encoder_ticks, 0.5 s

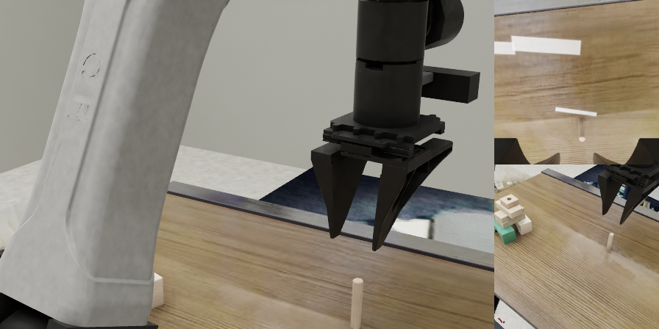R joints -7 116 95 -68 0 1, 340 -45 91, 1 0 -100, -15 -99 0, 39. Camera -187 -228 337, 83 46 -32, 48 -87 0
1963,3365,3124,1269,2052,2062,39

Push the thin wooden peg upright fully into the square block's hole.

1950,3370,3075,1306,2048,2049,38
